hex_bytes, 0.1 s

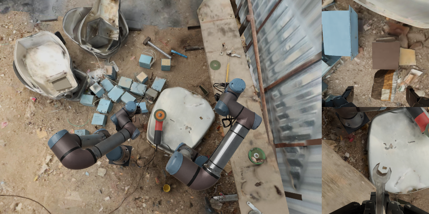R 383 1188 387, 2 100 0, -74 1 67, 16. L -264 1548 397, -21 98 0, 15 3 -99, 87. Camera 1615, 0 95 30, 100 0 0

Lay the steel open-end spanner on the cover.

85D94C8797FE7FB775FFF800800800800800800000
